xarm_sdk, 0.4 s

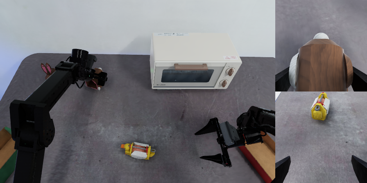R 274 -239 73, 1 87 -50, 100 -1 0, 87. L 622 183 61, 58 -21 -78, -35 -94 0, 74. Camera 3 -5 739, 62 -1 -79, -1 -100 1
right.set_servo_cartesian([274.2, -239.2, 73.3, -179.6, -60.0, 89.1])
right.set_gripper_position(841)
left.set_servo_cartesian([621.9, 182.5, 60.9, -179.8, -38.4, -20.6])
left.set_gripper_position(714)

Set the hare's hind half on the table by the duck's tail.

right.set_servo_cartesian([274.3, -239.3, 73.3, -179.6, -60.0, 89.1])
right.set_gripper_position(847)
left.set_servo_cartesian([598.6, 139.9, 84.2, -179.4, -38.4, -28.5])
left.set_gripper_position(320)
